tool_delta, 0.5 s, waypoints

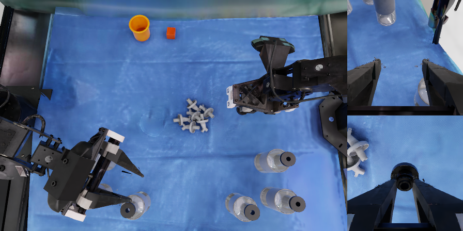R 159 594 165, -22 97 3, 98 22 -1, 13. L -95 470 -19, 76 55 -34, -41 0 -91, 42. Camera 680, -3 97 24, 100 4 0

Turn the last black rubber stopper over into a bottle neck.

R492434443571503500487 L531409479524566492501
